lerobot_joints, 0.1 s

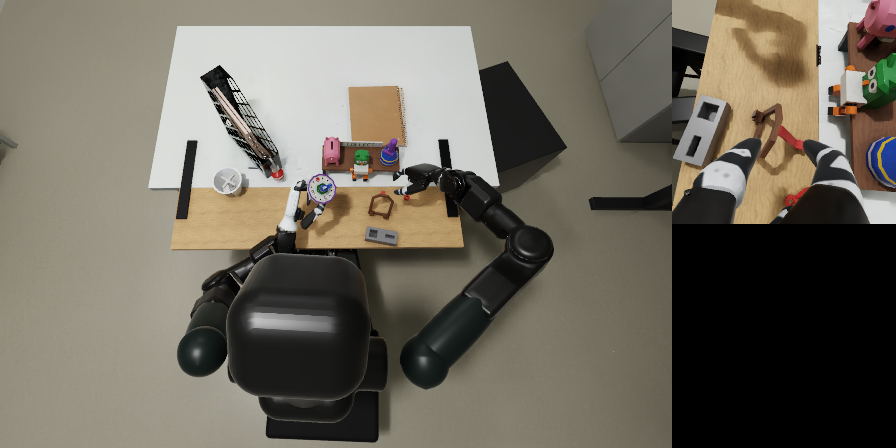R joints -82 -60 93 11 31 5 22, 494 -209 160, -1 58 -82, 99 11 7, 32, tips 7 45 211, 14 92 203, -3 55 138, -25 64 135, -47 75 136. L joints -30 17 -47 7 12 -15 51, 436 13 235, 16 -80 58, 80 45 40, 37, tips 7 47 189, 16 136 186, 25 88 133, 47 96 126, 69 107 120. Camera 31 -35 1120, 32 0 -95, 4 -100 1
{"right_j1.pos": -82.2, "right_j2.pos": -59.6, "right_j3.pos": 93.3, "right_j4.pos": 10.6, "right_j5.pos": 30.7, "right_j6.pos": 4.9, "right_j7.pos": 22.2, "right_grip.pos": 33, "right_thumb_x.pos": 7.5, "right_thumb_y.pos": 45.2, "right_thumb_z.pos": 210.8, "right_index_x.pos": 13.8, "right_index_y.pos": 91.8, "right_index_z.pos": 202.9, "right_middle_x.pos": -2.5, "right_middle_y.pos": 54.6, "right_middle_z.pos": 137.7, "right_ring_x.pos": -25.3, "right_ring_y.pos": 63.6, "right_ring_z.pos": 135.3, "right_little_x.pos": -47.3, "right_little_y.pos": 75.0, "right_little_z.pos": 135.5, "left_j1.pos": -30.1, "left_j2.pos": 16.7, "left_j3.pos": -47.3, "left_j4.pos": 6.9, "left_j5.pos": 12.2, "left_j6.pos": -15.5, "left_j7.pos": 51.4, "left_grip.pos": 39, "left_thumb_x.pos": 7.1, "left_thumb_y.pos": 46.8, "left_thumb_z.pos": 188.7, "left_index_x.pos": 16.0, "left_index_y.pos": 136.3, "left_index_z.pos": 185.5, "left_middle_x.pos": 25.2, "left_middle_y.pos": 88.3, "left_middle_z.pos": 133.3, "left_ring_x.pos": 47.0, "left_ring_y.pos": 95.6, "left_ring_z.pos": 126.1, "left_little_x.pos": 68.8, "left_little_y.pos": 106.5, "left_little_z.pos": 120.3}

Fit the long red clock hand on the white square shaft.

{"right_j1.pos": -77.2, "right_j2.pos": -56.8, "right_j3.pos": 95.3, "right_j4.pos": 20.4, "right_j5.pos": 29.5, "right_j6.pos": 0.7, "right_j7.pos": 22.9, "right_grip.pos": 42, "right_thumb_x.pos": 7.4, "right_thumb_y.pos": 45.8, "right_thumb_z.pos": 210.8, "right_index_x.pos": 13.7, "right_index_y.pos": 91.5, "right_index_z.pos": 202.8, "right_middle_x.pos": -2.5, "right_middle_y.pos": 54.6, "right_middle_z.pos": 137.7, "right_ring_x.pos": -25.3, "right_ring_y.pos": 63.6, "right_ring_z.pos": 135.3, "right_little_x.pos": -47.3, "right_little_y.pos": 75.0, "right_little_z.pos": 135.5, "left_j1.pos": -30.1, "left_j2.pos": 16.7, "left_j3.pos": -47.5, "left_j4.pos": 6.4, "left_j5.pos": 12.2, "left_j6.pos": -15.3, "left_j7.pos": 51.1, "left_grip.pos": 0, "left_thumb_x.pos": 6.9, "left_thumb_y.pos": 46.1, "left_thumb_z.pos": 188.4, "left_index_x.pos": 16.0, "left_index_y.pos": 135.9, "left_index_z.pos": 185.5, "left_middle_x.pos": 25.2, "left_middle_y.pos": 88.3, "left_middle_z.pos": 133.3, "left_ring_x.pos": 47.0, "left_ring_y.pos": 95.6, "left_ring_z.pos": 126.1, "left_little_x.pos": 68.8, "left_little_y.pos": 106.5, "left_little_z.pos": 120.3}
